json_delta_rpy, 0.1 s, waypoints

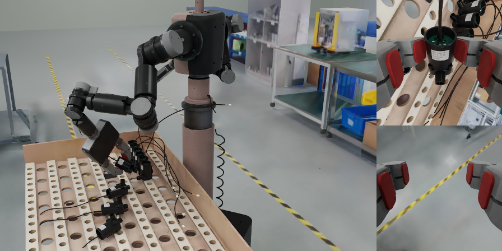R 536 -405 193, 76 1 -65, 2 -100 1, 106. L 172 417 119, -3 -66 -76, -19 -74 65, 40. Base. Camera -730 1816 896, 37 -86 -34, -92 -40 0

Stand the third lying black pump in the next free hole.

{"right": {"position": {"x": 0.2, "y": 0.2, "z": -0.1}, "rotation": {"roll": -0.1, "pitch": 0.3, "yaw": -0.1}}, "left": {"position": {"x": -9.2, "y": -4.0, "z": 5.0}, "rotation": {"roll": -3.3, "pitch": -7.3, "yaw": -1.2}}}
